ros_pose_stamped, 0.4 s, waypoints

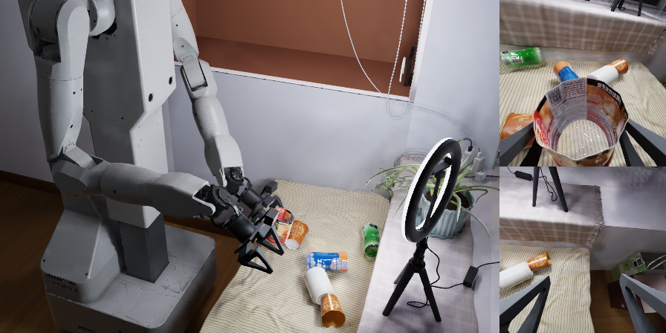R 605 -295 327, 81 -8 -59, 1 -99 15, 89. L 503 55 146, 90 -21 -39, -15 -97 16, 81. Base. Camera 932 -1278 1323, -31 77 -56, 93 37 0
right_pose: {position: {x: 0.6048, y: -0.2950, z: 0.3271}, orientation: {x: 0.890, y: 0.036, z: 0.451, w: 0.066}}
right_gripper: {position: 0.0891}
left_pose: {position: {x: 0.5033, y: 0.0549, z: 0.1463}, orientation: {x: 0.834, y: -0.020, z: 0.540, w: 0.111}}
left_gripper: {position: 0.0807}
base: {forward: 0.0000, left: 0.0000, turn_left: 0.000}

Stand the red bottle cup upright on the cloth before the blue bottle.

right_pose: {position: {x: 0.6048, y: -0.2950, z: 0.3273}, orientation: {x: 0.890, y: 0.036, z: 0.451, w: 0.066}}
right_gripper: {position: 0.0897}
left_pose: {position: {x: 0.4902, y: 0.0336, z: 0.1034}, orientation: {x: 0.797, y: -0.114, z: 0.587, w: 0.090}}
left_gripper: {position: 0.0757}
base: {forward: -0.0002, left: 0.0001, turn_left: 0.000}
